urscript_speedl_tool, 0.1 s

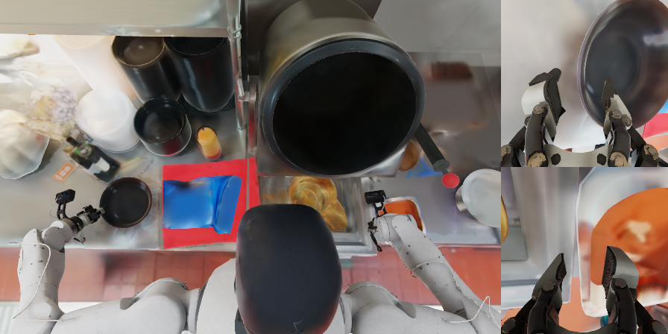R 496 1209 199, 18 96 23, 97 -21 11, 44. L -566 1193 242, 24 79 56, 89 -41 19, 46. Camera 1256, 0 94 33, 100 -1 0

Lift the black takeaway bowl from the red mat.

speedl(in_tool([0.000, 0.000, 0.000, 0.00, 0.00, 0.00]), a=5) # right
rq_move(161) # right
speedl(in_tool([0.001, 0.000, 0.041, 0.00, 0.00, 0.00]), a=5) # left
rq_move(157) # left
